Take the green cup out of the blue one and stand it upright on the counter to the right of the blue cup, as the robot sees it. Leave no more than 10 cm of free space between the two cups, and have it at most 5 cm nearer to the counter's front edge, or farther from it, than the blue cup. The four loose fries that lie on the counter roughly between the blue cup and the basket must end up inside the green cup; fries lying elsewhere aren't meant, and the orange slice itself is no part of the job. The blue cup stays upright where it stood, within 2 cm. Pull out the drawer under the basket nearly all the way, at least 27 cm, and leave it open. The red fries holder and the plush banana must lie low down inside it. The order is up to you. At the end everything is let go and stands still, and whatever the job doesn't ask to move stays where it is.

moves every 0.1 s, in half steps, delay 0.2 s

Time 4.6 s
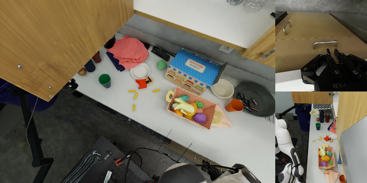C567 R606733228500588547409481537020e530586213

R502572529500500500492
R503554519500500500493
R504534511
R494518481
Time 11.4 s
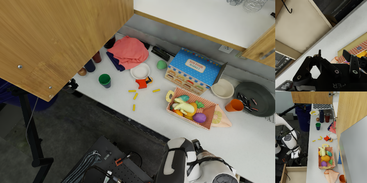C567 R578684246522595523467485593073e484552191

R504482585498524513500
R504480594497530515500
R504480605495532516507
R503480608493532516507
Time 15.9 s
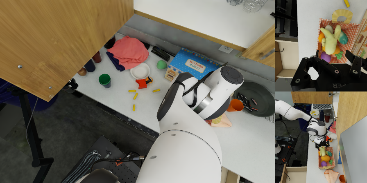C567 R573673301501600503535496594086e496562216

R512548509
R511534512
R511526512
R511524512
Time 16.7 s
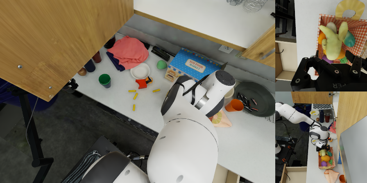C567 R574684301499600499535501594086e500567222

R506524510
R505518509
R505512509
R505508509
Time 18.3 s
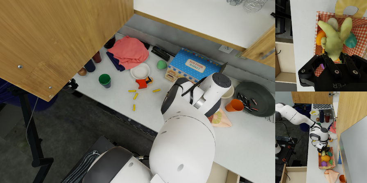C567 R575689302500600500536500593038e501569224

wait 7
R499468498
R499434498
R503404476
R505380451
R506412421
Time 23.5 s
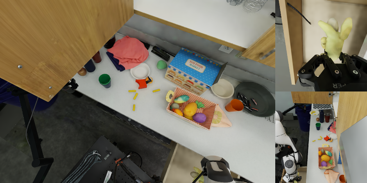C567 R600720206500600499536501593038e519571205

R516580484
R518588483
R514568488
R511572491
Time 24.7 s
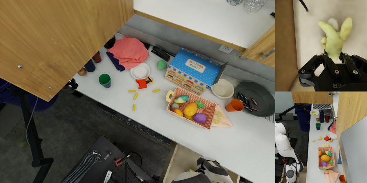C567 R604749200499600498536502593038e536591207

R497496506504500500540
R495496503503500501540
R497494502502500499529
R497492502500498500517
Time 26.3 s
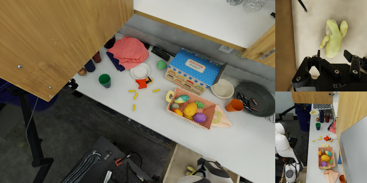C567 R604747201500600500535500594078e535589205

R451354536503482501500
R432354547503476501500
R421360551503472501500
R418366550503470501500
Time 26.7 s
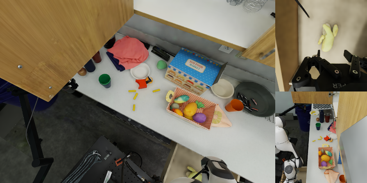C567 R602730205500600502531498595078e526578206

R420370549504470500505
R423370547504470500505
R426370548504470500506
R429368549503472498500
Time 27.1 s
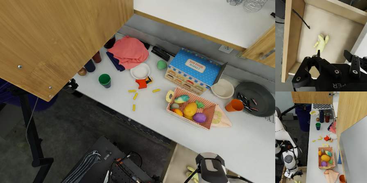C567 R591711215500600504516496599081e509563202

R431368550503474498500
R432366551505474497500
R434368550505476497500
R439368550505476497500
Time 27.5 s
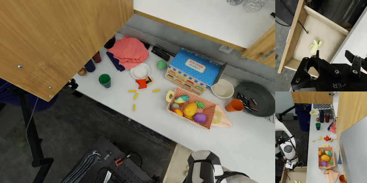C567 R580693223498600507499493600084e492554192

R448384543503480496500
R457398538502484495500
R478434522500492496500
R495464507
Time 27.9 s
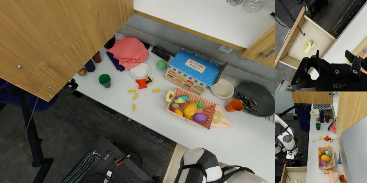C567 R569675232496599511484488598084e477551181

R508486498495502496500
R515496494494504497500
R518496495494504497500
R517494497496504497500
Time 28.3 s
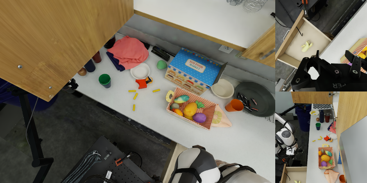C567 R565669234496599513480487597084e471550177

R516494500
R515494503
R513498502
R508500502
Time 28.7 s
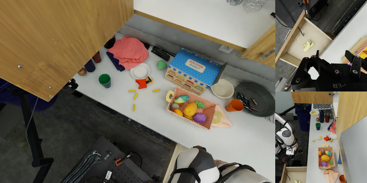C567 R566669233498599511482489598084e471550177

R504504500
R502506499
R502504499
hold
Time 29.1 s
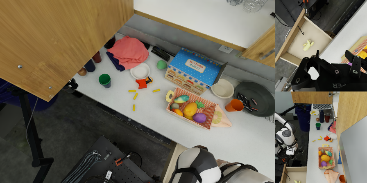C567 R567668234498599511482489598084e471550177

hold
hold
hold
hold
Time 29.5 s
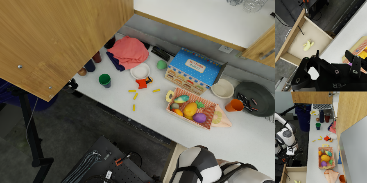C567 R568669234498599510482489598084e473550178

R501498513499500498500e506500506
R510498554496500497500e524500528
R518502618494500497500e550502561
R518510698492502493500e579510605
R503530777489500492500e598522652
R502536726493500495500e584522630
R471558765495500496500e582540656
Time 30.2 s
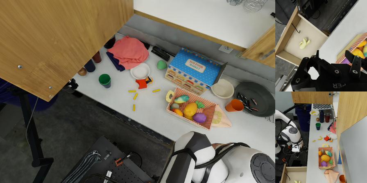C567 R568667250501600508482492598084e476551184

R432576794500500496500e569558674
R445556730e544550638
R384572777503500496500e526568662
R421554683e513552614
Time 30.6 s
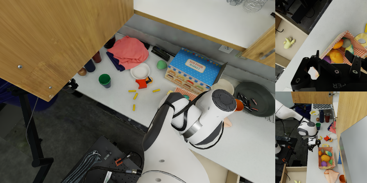C567 R560673289502600506481495598084e486555204

R377570710505500502500e502570627
R331584722506500503500e487584633
R362566675508502502500e487568604
R334576670507502505500e476576605
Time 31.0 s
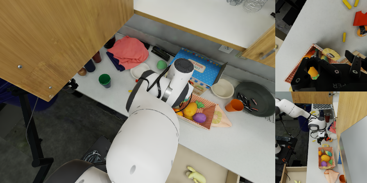C567 R541683322502600506480495598084e488564224

R348570639507502505500e473572588
R381554607507504505500e478558567
R431532570506502503500e487540542
R478512539
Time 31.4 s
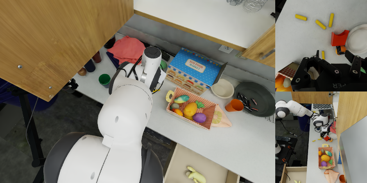C567 R513695346499600508480492598084e485573238

R508498518
R515492510
R513492507
R509494504
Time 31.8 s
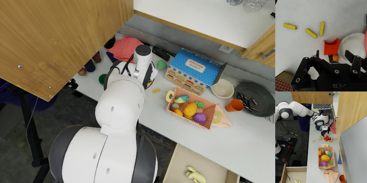C567 R506698352498600508480491598084e483578243

R508496502
R504496503
hold
hold
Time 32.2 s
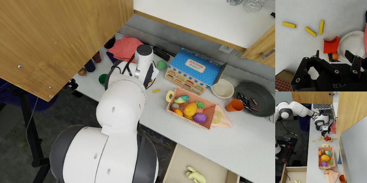C567 R508698353499600509481490598084e483578243

hold
hold
hold
hold
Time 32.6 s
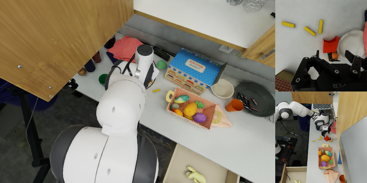C567 R508697353498599510482490598084e483578243

hold
hold
hold
hold
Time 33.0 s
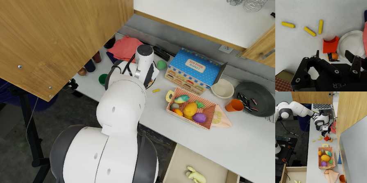C567 R508697353498599510482490598084e483578243

R492520502
R485540506500498500500
R485540506
R489552509
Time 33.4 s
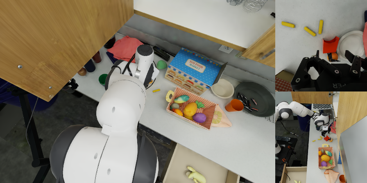C567 R507698353498599510481490598084e483578243

R491556509
R496554509
R497550511
R497538511
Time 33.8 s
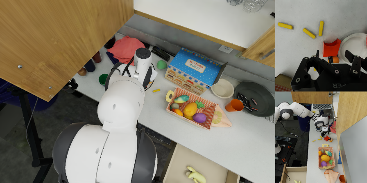C567 R506703353498599510481490598084e483580245

R496530514
R496526514
R497526515
R497530515
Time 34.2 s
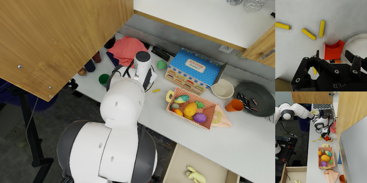C567 R506708353498599510481490598084e483582247

R498532517
R498530517
R498524517
R496518518
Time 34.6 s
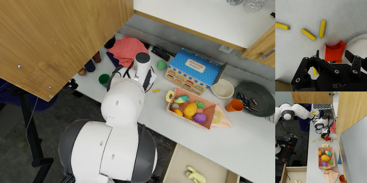C567 R506710353498599510481490598084e484583247

R498512517
R498510517
R497510515
R497512515
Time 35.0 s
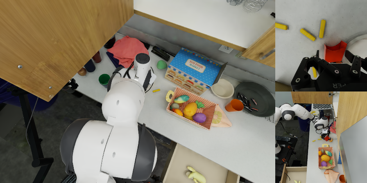C567 R506711353498599510481490598084e484584248

R498512513500500500466
R499510510500500500466
R498506505500500500467
R499502503500500500483
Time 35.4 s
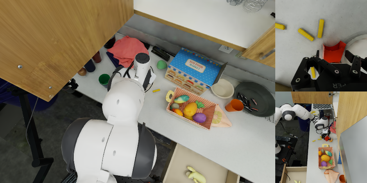C567 R506712354498599510480489597076e484585249

R498502497498500501488
R500500496498500501488
R500500496498500501488
R500500496
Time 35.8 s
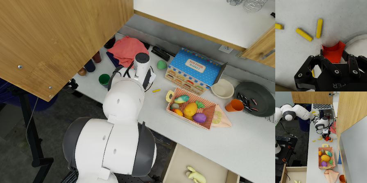C567 R506713355498599511480489597063e484586249

R500500496
R500500496
R500500496
hold
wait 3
